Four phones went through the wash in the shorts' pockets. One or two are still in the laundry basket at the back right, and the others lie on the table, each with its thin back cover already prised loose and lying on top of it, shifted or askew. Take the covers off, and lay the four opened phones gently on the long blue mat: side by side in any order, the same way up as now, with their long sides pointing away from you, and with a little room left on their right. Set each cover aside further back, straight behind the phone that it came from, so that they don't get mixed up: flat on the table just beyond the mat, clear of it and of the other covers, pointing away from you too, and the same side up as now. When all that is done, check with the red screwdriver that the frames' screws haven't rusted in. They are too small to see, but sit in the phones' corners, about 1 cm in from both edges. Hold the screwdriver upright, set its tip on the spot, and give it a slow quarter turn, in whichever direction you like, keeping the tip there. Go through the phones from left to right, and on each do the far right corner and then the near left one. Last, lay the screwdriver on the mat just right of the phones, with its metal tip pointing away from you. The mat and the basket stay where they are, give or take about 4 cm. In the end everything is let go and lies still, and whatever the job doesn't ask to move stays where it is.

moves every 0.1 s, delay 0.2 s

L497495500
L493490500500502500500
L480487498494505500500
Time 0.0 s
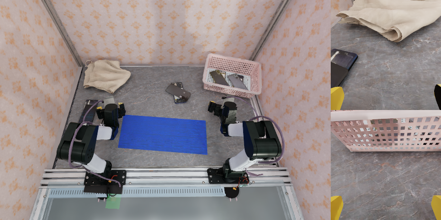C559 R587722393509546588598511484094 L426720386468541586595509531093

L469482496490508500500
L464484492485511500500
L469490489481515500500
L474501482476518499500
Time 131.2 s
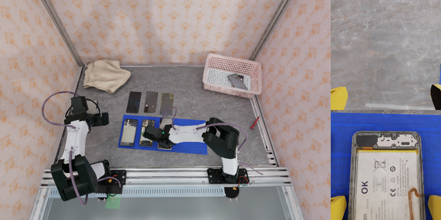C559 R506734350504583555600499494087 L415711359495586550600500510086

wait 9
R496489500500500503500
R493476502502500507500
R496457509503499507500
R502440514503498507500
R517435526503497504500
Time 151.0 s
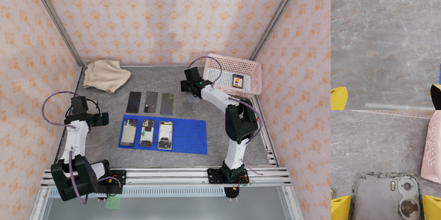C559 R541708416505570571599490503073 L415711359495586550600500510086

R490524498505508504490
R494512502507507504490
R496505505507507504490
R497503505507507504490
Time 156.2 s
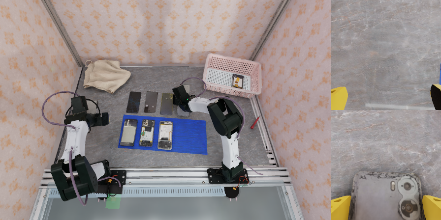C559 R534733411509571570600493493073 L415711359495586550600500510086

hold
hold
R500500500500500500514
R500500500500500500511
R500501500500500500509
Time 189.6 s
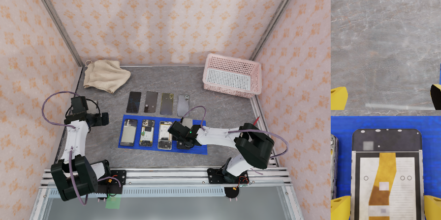C559 R531731349499586551600504494074 L415711359495586550600500510086

R501507499499500497490
R502510498498500497490
R503512498497500496490
R503515497497500495490
R504517497496500494490
R504517497496500494490
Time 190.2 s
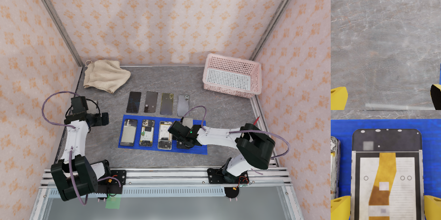C559 R531731349500586551600504494074 L415711359495586550600500510086

R504516497496500494490
R504516497496500495490
R504516497496500494490
R504516497496500494490
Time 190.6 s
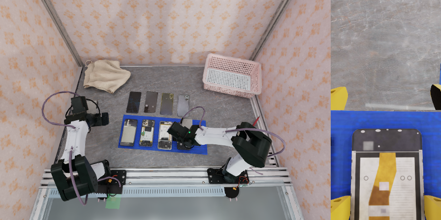C559 R532733349502587549600501494074 L415711359495586550600500510086

R500500500500500500490
hold
hold
hold
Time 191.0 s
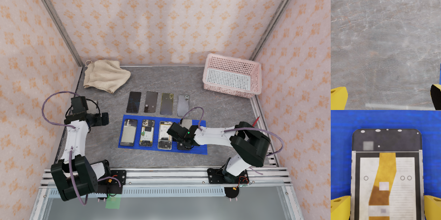C559 R532734349503587550600499494074 L415711359495586550600500510086

R500501500500500500514
R500501500500500500511
R500501500500500500509
hold
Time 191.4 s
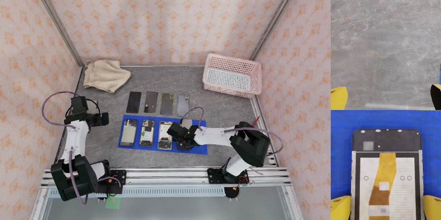C559 R532734349503587550600500494084 L415711359495586550600500510086

R501501499
R502501499
R502501499
R502501499
R502502499
R502502499
R502502499
R502502499
R502502499
R502502499
R502502499
R502502499
R502502499
R501501499
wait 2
R498494501500500501500
R496487502502500503500
R493474505503500506500
R491462508504500507500
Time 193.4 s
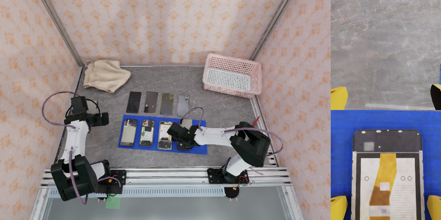C559 R532733349503586550600501494084 L415711359495586550600500510086

R501457510502500504500
R512456511500500500500
R528466512497501496500
R537475510495501494500
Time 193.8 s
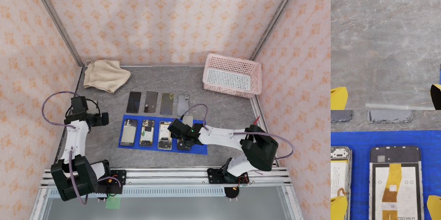C559 R531722352496583555599509492084 L415711359495586550600500510086

R540492506492500493500
R540503503490499494500
R538510505489499496465
R539515505489499497465
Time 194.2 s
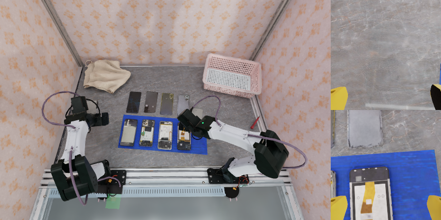C559 R544716357504584554599505485084 L415711359495586550600500510086

R538515505489498498482
R536512506491497499500
R534507508492497500500
R533505510493497501500
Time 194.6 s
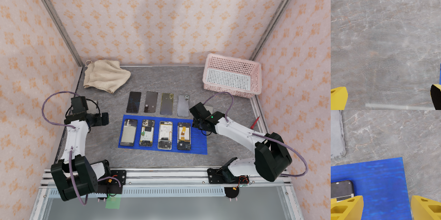C559 R559720361512588545597498478050 L415711359495586550600500510086

R532503512494497502500
R531501514494497502500
R530498516495496503500
R529495519496496503500
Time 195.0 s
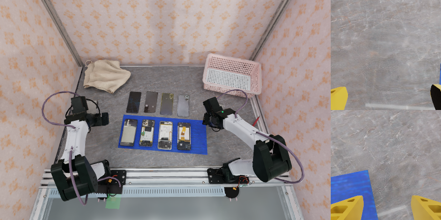C559 R574721364516591539596495472050 L415711359495586550600500510086

R529494520497496504500
R530495519497496504500
R532496516497496504500
R532496517497496504500
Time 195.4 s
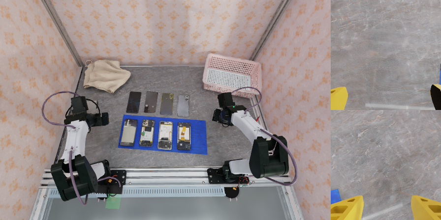C559 R586720368517591537594495468050 L415711359495586550600500510086

R533496516497496504500
R533497516497496504500
R533498514497496504500
R534499513497495505500
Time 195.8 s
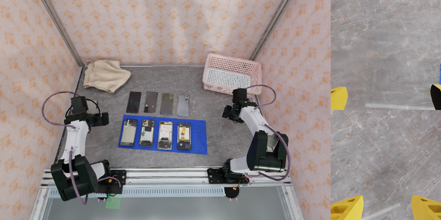C559 R602718372519592534593494463050 L415711359495586550600500510086

R534500513497495505500
R535500513497496505500
R534499512497496506500
R535499512498496506500
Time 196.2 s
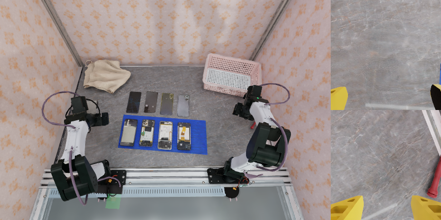C559 R616718374520593531591493459050 L415711359495586550600500510086

R535500511499496507500
R535503510499496507500
R532509510499496507500
R526513510498496506500
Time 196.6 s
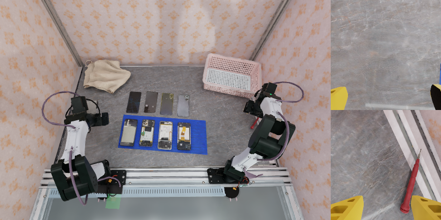C559 R629716376520593529590494457050 L415711359495586550600500510086

R519514509499495506500
R512516508499495506500
R507515508499495506500
R505515509500495505500
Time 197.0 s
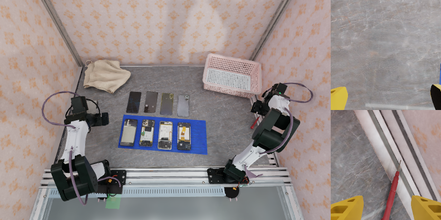C559 R639720377519595526589494455050 L415711359495586550600500510086

R503514509500495505500
R504512509501496504500
R505512510502496504500
R504509511502497503500
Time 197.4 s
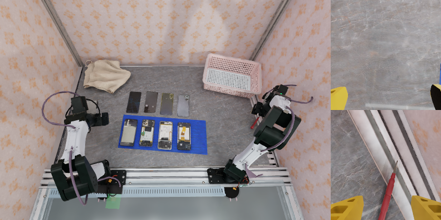C559 R641723376517596523590494456050 L415711359495586550600500510086

R502509510502497504500
R500509509502497504500
R499508509502497504500
R500507509502497504500
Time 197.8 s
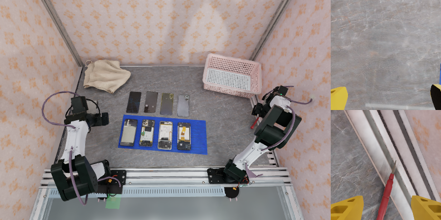C559 R641725376517596522590494456050 L415711359495586550600500510086

R499507509502497504500
R499507509502497504500
R499507509502497504500
R500507509502497504500
R499507509502497504500
R500505508503497503500
R501501508503497502500
R501500508503497502500
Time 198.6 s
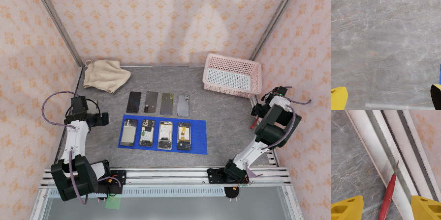C559 R641727376515597521590495457050 L415711359495586550600500510086

R500500507503498502500
R500500507503498502500
R500501507503498502500
R500501507503498502500
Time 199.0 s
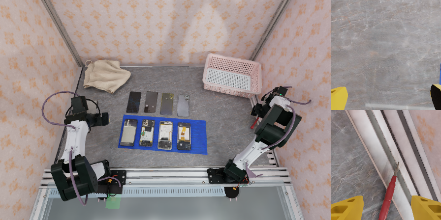C559 R641727377515596522590495458050 L415711359495586550600500510086

R500501507503498502500
R500501506502498502500
R500501506502498502500
R500501506502498502500
R500501506502498502500
R500501506502498502500
R500501506502498502500
R500501506502498502500
R500501505
R500500503
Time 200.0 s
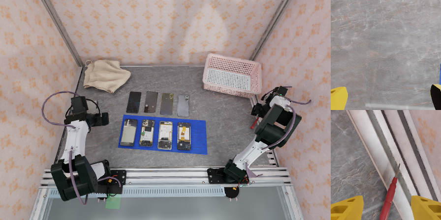C559 R641727377514596523591497459050 L415711359495586550600500510086

R501499503
R501499502
R501499502
R501500502
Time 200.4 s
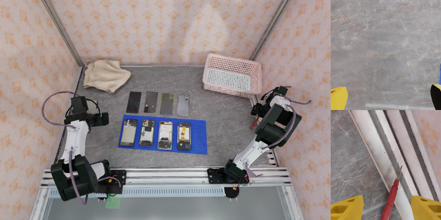C559 R641727378513596524591498459050 L415711359495586550600500510086

R501500502
R501503502
R501506502499500501500
R501507502
R501509502498500502500
R501508502
R502507502499500502500
R500507500498500502500
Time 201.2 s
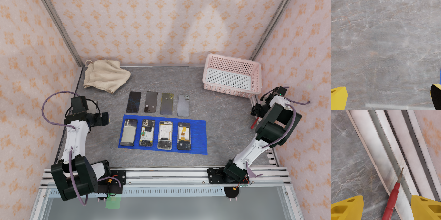C559 R641730378512597522591498459050 L415711359495586550600500510086

R500508500
R499507499498500502500
R498508499498500502500
R498509498497500502500
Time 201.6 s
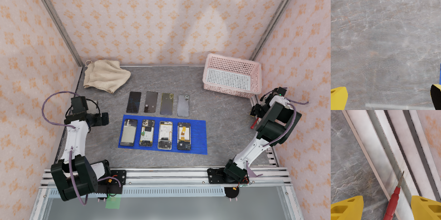C559 R642732378511597521591498459050 L415711359495586550600500510086

R498509498498500502500
R498508498498500502500
R498508498498500502500
R498509498497500502500
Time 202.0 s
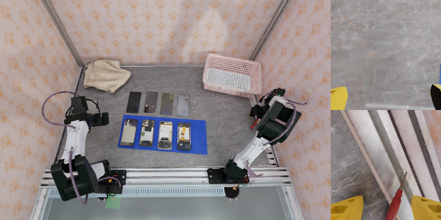C559 R641734378509598518591499459050 L415711359495586550600500510086

R498511497497500503500
R497513496496500503500
R500500500500500500500
hold
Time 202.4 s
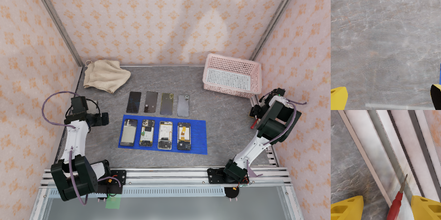C559 R642735378509598518591499459050 L415711359495586550600500510086

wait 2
R498500497500500500492
R496499495500500500492
R494499492500500500495
R494499492
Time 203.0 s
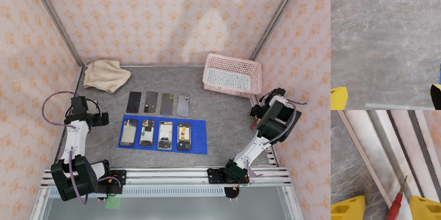C559 R642735379509598519591499459043 L415711359495586550600500510086

R494501491
R493503490
R493503490
R493503490
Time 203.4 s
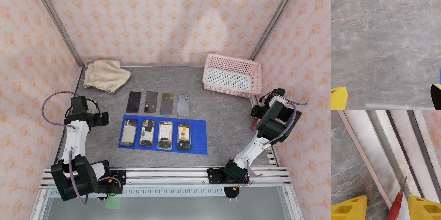C559 R642735379510597520591499459043 L415711359495586550600500510086

R493503490
R493503490497500502500
R493503490497500502500
R494502491497500502500
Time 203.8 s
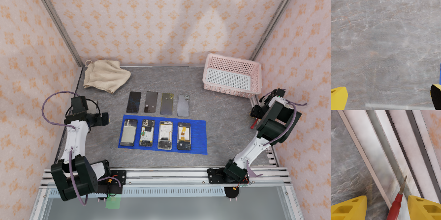C559 R642735379511597522591499459043 L415711359495586550600500510086

R494503491497500502500
R494503491497500502500
R494503491497500502500
R494503491497500502500
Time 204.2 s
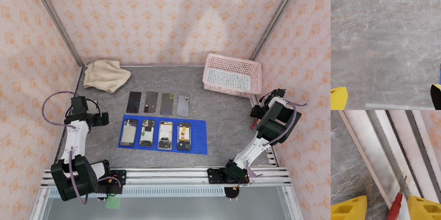C559 R642735379511597522591499459043 L415711359495586550600500510086

R494503491497500502500
R494503491496500502500
R494503491496500502500
R494503491496500503500
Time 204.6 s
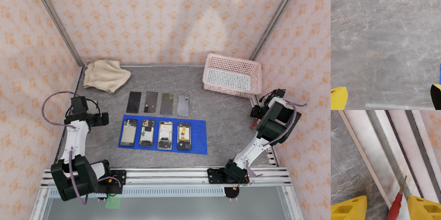C559 R642735378511597522591499459043 L415711359495586550600500510086

R494503491496500503500
R494503491496500502500
R494503491496500502500
R494503491496500503500
R494503491496500503500
R494503492496500502500
R494503491496500502500
R494503491496500502500
R494503492496500502500
R494503491496500503500
R494503491496500503500
R495497493498500501500
R496491494499500501500
R496492494
R496492494
R495495494
R495498493498500501500
R495500493497500502500
R495502493497500502500
R495505493496500503500
R495505493496500503500
R495504493496500503500
R495504493496500503500
R495504493496500503500
R495504493496500503500
R495504493496500503500
R495504493496500503500
R495504493496500502500
R496504494497500502500
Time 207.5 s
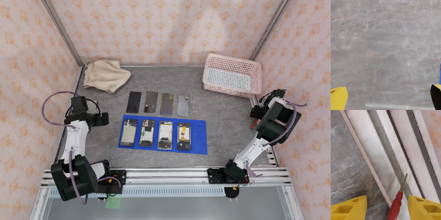C559 R641735378511597522591499459043 L415711359495586550600500510086

R496504495497500502500
R496504495497500502500
R497504495497500502500
R497504495497500502500
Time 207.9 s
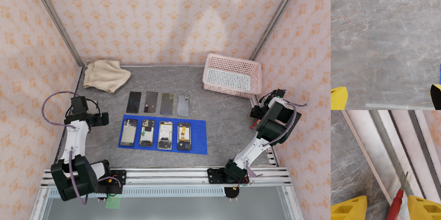C559 R641735378510597521591499459043 L415711359495586550600500510086

R497504495
R498504496
R498504496
R498504496
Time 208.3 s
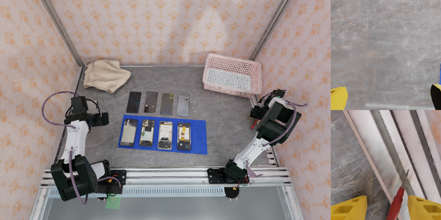C559 R641735377510597520591499459043 L415711359495586550600500510086

R498503497498500501477
R498503497498500501477
R500503498499500500468
R503503498499500498479
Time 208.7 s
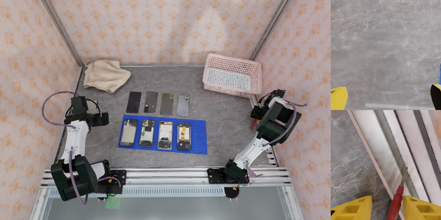C559 R640735377507598520591502460021 L415711359495586550600500510086

R502503498499500499490
R502503499499500499491
R502503500499500499491
R502503500
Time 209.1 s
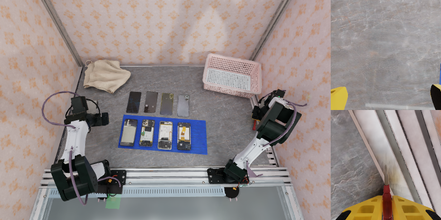C559 R640735377508598519591501460010 L415711359495586550600500510086

R502503500
R502503500
R502503500
R502503500
R502503500
R502503500
R502503500
R503493502502500497491 L506495501501502501500
R505484505504501496491 L511489503503504501500
R506470508506501494491 L522482505504507502500
R508456511508501493491 L532476508506511503500
R499444509508501495491 L538473507506512503500
R491434508508502496491 L539475505505511502500
R480432507508503498491 L538479502502510502500
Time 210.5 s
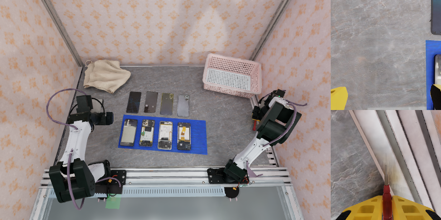C559 R640733376507598518591500459010 L425707362501584554600501496086

R469437505506504501491 L539482501501510502500
R459450505504504504491 L539484501501510503461
R454459504502506506491 L539488501500510503461
R452468505502507507491 L538489500500510503479
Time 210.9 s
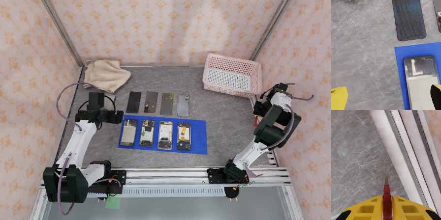C559 R633720376506598518591502459010 L440701364509582556598503480068

R451472507502508508491 L537488501500510503500
R451474508502508509491 L537487500501510504500
R450475509502509509491 L538485501502510504500
R449475509502509510491 L538486500502509504500
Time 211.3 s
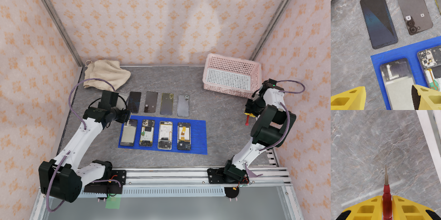C559 R619719375499600509590505456010 L454698364517582555593505464047

R448477508501509511491 L538487500502509503500
R447479507501509512491 L538487500502509503500
R447481507500509512491 L538487500502509504500
R446483506498509512491 L539487500503509504500
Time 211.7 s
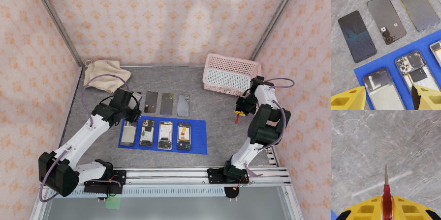C559 R605717376491600504587510452010 L468694363523581554587508451047

R446484506498509512491 L539487500503509504500
R445485505497510513491 L539488499504509504500
R445487503496510513491 L539487499504509504500
R444486503496510513491 L539487498504510504500
